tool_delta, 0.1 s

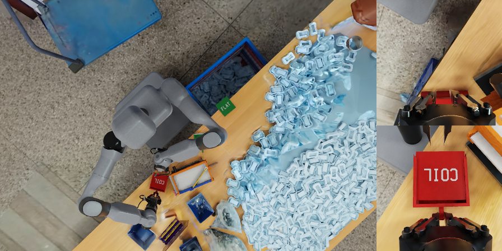R -198 1985 -512, 6 97 25, 97 1 -25, 9. L -166 1972 -369, -10 91 -39, 97 1 -24, 25. Camera 2011, 1 100 -4, 100 -1 0

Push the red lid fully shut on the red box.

R500500500500500500491 L500500502500500500501
